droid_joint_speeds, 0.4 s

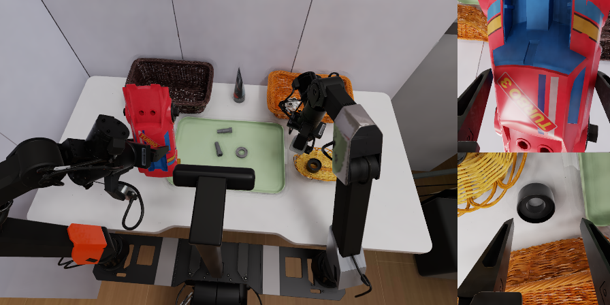R joints 16 122 -110 68 -2 -144, 379 -232 71, 13 0 -99, 35 94 5, 58. L joints -55 70 -77 50 25 145, 206 180 244, 68 -29 -67, 22 96 -18, 90. Camera -109 -34 799, 49 3 -87, 8 -100 1

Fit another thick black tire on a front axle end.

[-0.02, 0.05, 0.01, -0.05, -0.07, -0.07, 0.38, 0.00, 0.00, 0.00, 0.00, 0.00, 0.00, 0.47]
